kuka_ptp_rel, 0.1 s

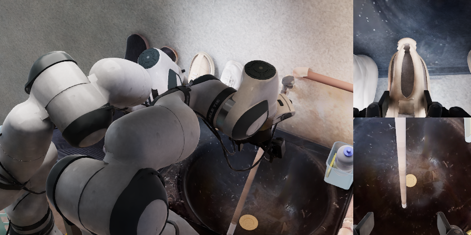R joints -22 -41 19 -153 17 126 -15, 399 -261 201, 24 0 -97, -1 -100 0, 89. L joints 87 -29 -108 -128 -68 168 -143, 635 72 127, 62 -6 -78, 10 99 0, 52. Camera -465 -487 1085, 66 37 -65, 49 -87 0

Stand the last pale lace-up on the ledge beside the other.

R: PTP_REL {A1 -0.09, A2 0.03, A3 0.04, A4 0.02, A5 -0.07, A6 0.08, A7 0.09}
L: PTP_REL {A1 0.30, A2 -0.39, A3 -0.59, A4 0.02, A5 -0.97, A6 0.44, A7 0.45}
L: GRIP(11.5)
